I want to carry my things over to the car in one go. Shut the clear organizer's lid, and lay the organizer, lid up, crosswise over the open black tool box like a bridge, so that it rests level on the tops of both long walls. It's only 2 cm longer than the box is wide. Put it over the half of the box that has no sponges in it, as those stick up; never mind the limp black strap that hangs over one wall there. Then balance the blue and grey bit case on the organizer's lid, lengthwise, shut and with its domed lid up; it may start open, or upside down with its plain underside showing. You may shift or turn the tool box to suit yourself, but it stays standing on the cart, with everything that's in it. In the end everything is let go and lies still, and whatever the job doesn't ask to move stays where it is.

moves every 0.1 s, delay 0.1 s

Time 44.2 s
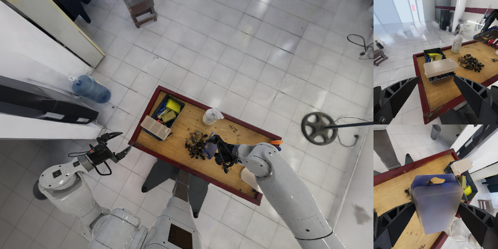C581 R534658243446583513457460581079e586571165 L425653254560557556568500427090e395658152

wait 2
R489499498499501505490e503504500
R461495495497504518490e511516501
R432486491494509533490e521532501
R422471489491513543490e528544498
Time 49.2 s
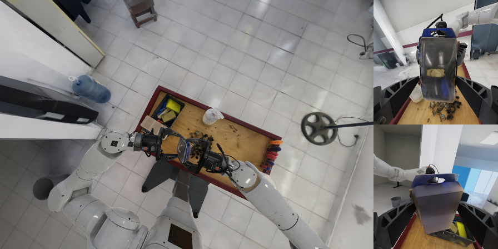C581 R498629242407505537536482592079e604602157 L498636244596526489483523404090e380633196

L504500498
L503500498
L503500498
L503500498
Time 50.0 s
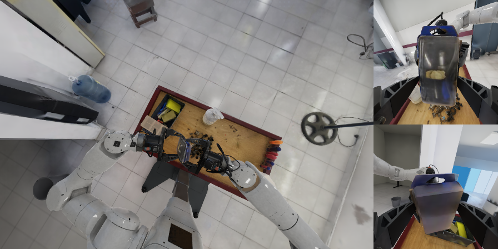C581 R498629242407505537536482592079e604602157 L500637244596526489483523404090e380632197

L503500498
L503500498
L503500498500500500474
L502500498500500500474
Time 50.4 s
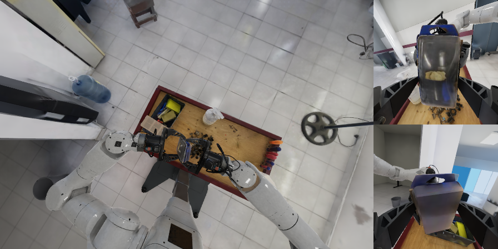C581 R498629243407504537536482592079e604602157 L501637244596526489483523404085e380631197

L501500499500500500485
L500500499500500500485
L500499499500500500485
hold
hold
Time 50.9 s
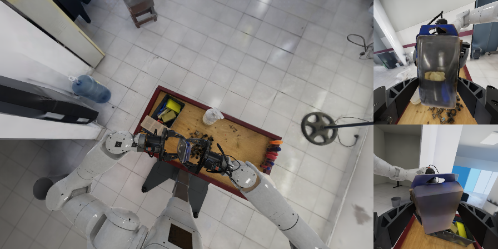C581 R498629243407504537536482592079e604602157 L501637243596526489483523404080e380631197

hold
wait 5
R500500500500500500514
R500500500500500500512
R500500500500500500509
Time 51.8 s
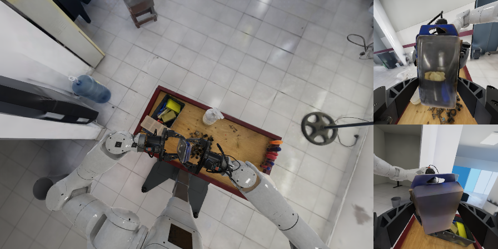C581 R498628242407504537536482592085e604602157 L501637243596526489483523404080e380631197

hold
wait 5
R503500499
R506500498
R510500497
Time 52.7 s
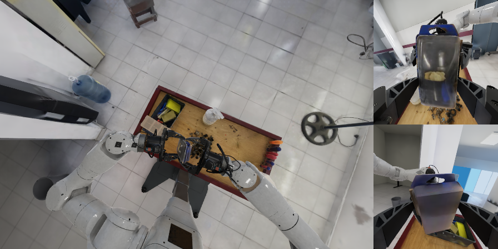C581 R499628242407504537535482592090e604602157 L501637243596526489483523404080e380631197

R512500496
R509499497
R508499497
R509499496
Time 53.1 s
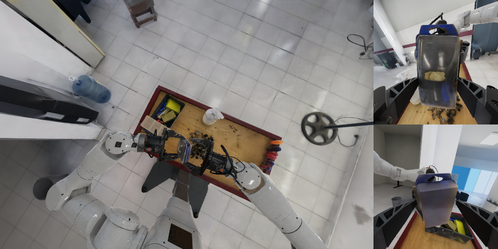C581 R502628241407504537536482592090e605602154 L501637243596526489483523404080e380631197

R509500497
R509500497
R508500496
R508499497
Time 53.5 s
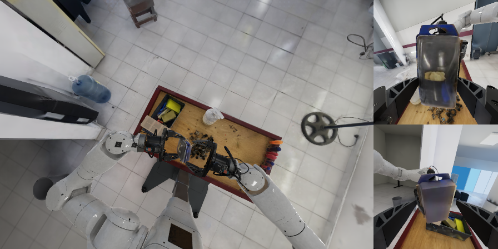C581 R506628239407504537536482592090e606603151 L501637243596526489483523404080e380631197

R506499497
R506499498
R506499498
R506498498
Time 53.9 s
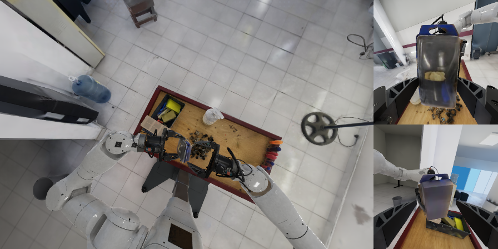C581 R508628238407504537535482592090e607603148 L501637243596526489483523404080e380631197

R505498498
R504498499
R506495498
R508491497
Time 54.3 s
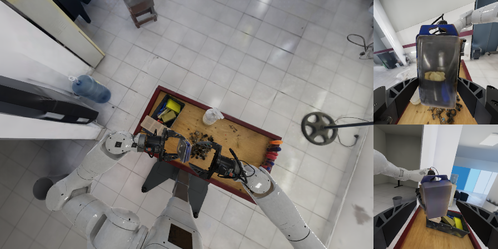C581 R510627238407504537535482592090e607603147 L501637243596526489483523404080e380631197

R507491498
R505492498
R503496499
R501498500
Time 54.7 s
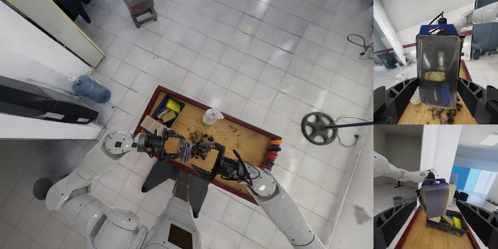C581 R512625237407504537536482592090e608602144 L501637243596526489483523404080e380631197

hold
hold
L496509504500500504490e499494503
L484529516501499516490e497480509
L466552531502497530490e497463516
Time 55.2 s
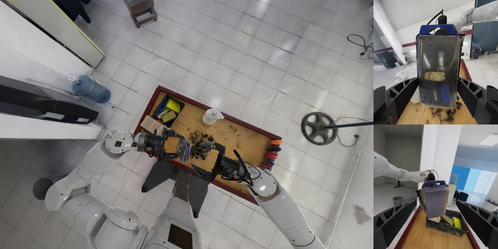C581 R512625237407504537536482592090e608602144 L500640245594531489482522404080e380629198

L447560544502496539490e500450522
L433556550501494544490e506443526
L428541552502493544490e512442527
L435524546502494539490e517449526
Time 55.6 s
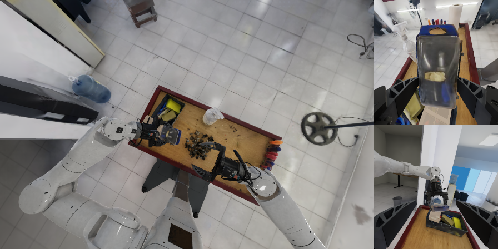C581 R512624237407504537536482592090e608602144 L477661262565576496479513403080e381611206

L449509538503494530490e518460521
L471500525503496518490e513475513
L488499510501498508490e506489506
L497500503
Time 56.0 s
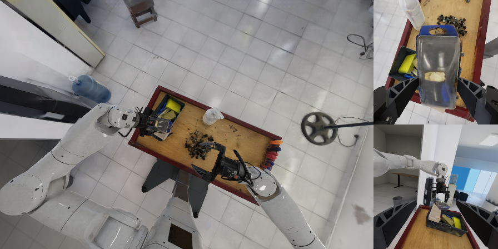C581 R512624237407504537536482592090e608602144 L460665275534594502482509402080e386597214

hold
hold
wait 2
L497502501501502502490
L495504500502505504490
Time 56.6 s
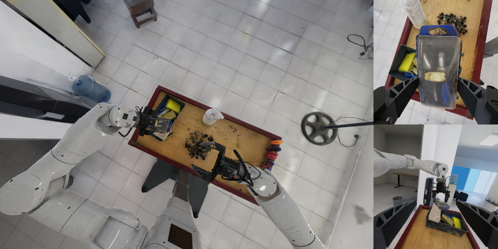C581 R512624237407504537536482592090e608602144 L459665275533594502482509402080e387596214

L492507498502509508490
L490510497502511510490
L489511497502512511490
L489512497502512512490
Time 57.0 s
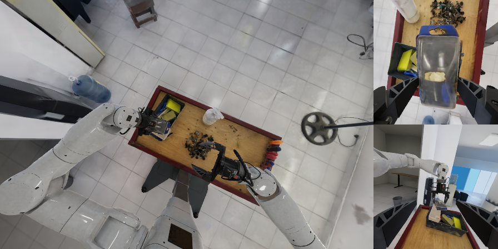C581 R512624237407504537536482592090e608602144 L456668276523597503469510406080e389593216

L489511497502512512490
L489511497502512511490
L491512497502510509490
L493513497501508507490e509488504
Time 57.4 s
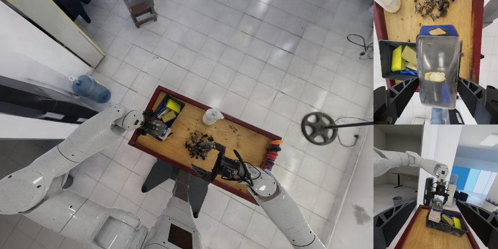C581 R512624237407504537536482592090e608602144 L451672275508600504453507412080e392589218

L497513498500504504490e507491504
L498510499
L500510498
L499509498
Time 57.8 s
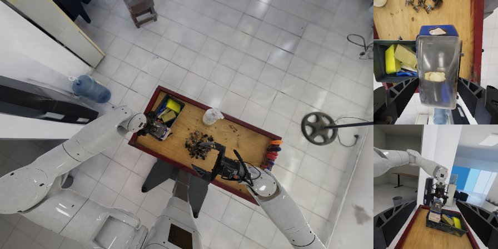C581 R512624237407504537536482592090e608602144 L450677275503600504448506415080e394587219

L499507498
L499505499
L500503499
hold
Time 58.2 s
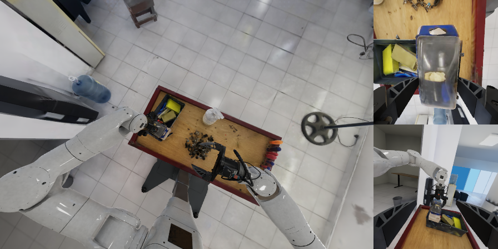C581 R512624237407504537536482592090e608602144 L450679275503600504448505415080e394588220

L499501499500501500514
L499501499500500500511
L499501499500500500508
hold
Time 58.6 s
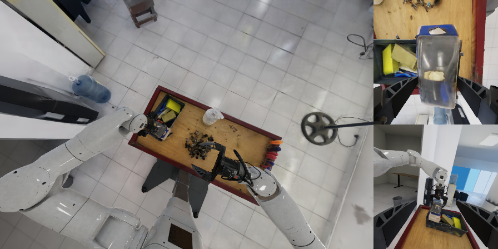C581 R512624237407504537536482592090e608602144 L450679275503600504448506415088e394588220

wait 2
L500498500
L500495500
L500491500
L501488500
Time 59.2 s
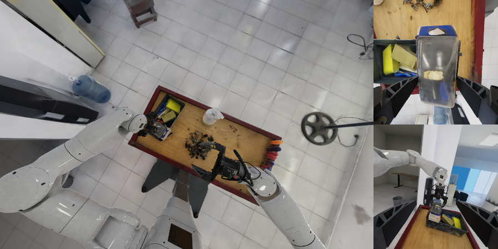C581 R512624237407504537536482592090e608602144 L450678275503600504448505415088e394587219

L501486500
L501485500
L501485501e502490497
L501485501e503488497
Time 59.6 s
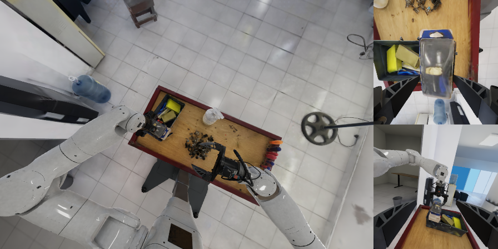C581 R512624237407504537536482592090e608602144 L450673274503600504448505415088e393586218

L500484502
L500484501
L500485501
L501484502
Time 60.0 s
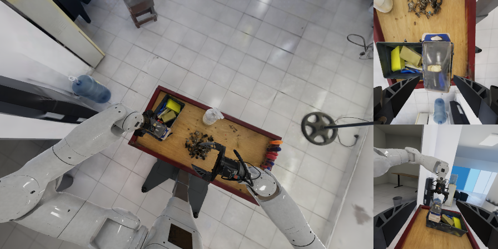C581 R512624237407504537536482592090e608602144 L450667274503600504448505415088e394583217

L501488502e505488497
L500491501e505487497
L498495501
L500497502
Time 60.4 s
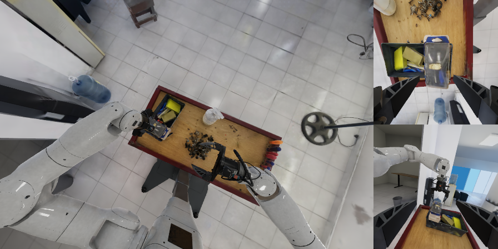C581 R512624237407504537536482592090e608602144 L450663274503600504448505415088e395580216

hold
hold
hold
hold
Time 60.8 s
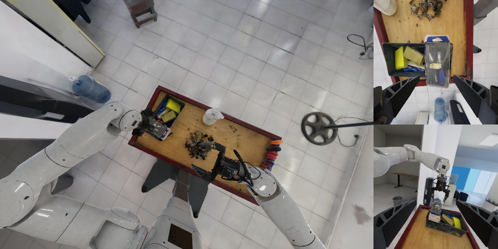C581 R512624237407504537536482592090e608602144 L450663275503600504448506415088e395579216

hold
hold
hold
hold
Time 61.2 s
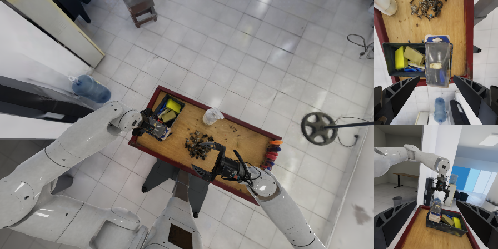C581 R512624237407504537536482592090e608602144 L450663275503600504448505415088e395579216

hold
hold
hold
hold
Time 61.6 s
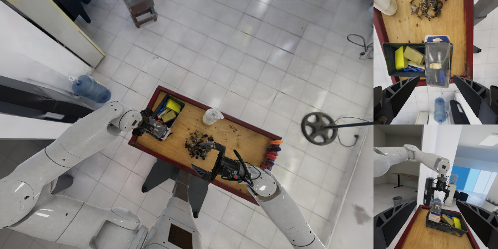C581 R512624237407504537536482592090e608602144 L450663275503600504448506415088e395579216

hold
hold
hold
hold
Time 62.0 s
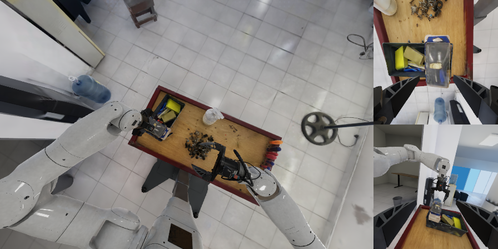C581 R512624237407504537536482592090e608602144 L450663275503600504448506415088e395579216

done
